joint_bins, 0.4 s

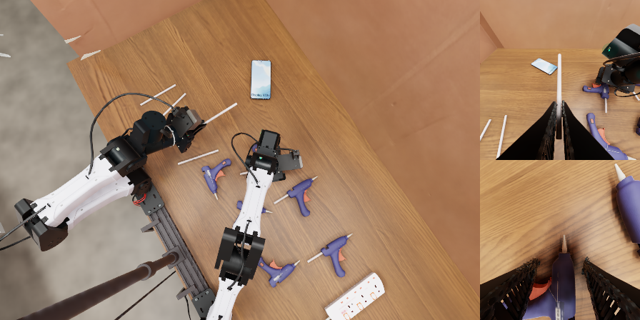R joints 43 142 116 -50 19 63, 436 74 18, 42 -6 -91, -35 -93 -10, 61. L joints 11 36 26 -20 9 5, 269 276 189, 87 1 -49, 2 -100 1, 6. Camera 218 -18 999, 11 17 -98, 85 -52 1

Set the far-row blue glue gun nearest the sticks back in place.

128 128 129 127 128 128 0 128 128 128 128 128 128 0
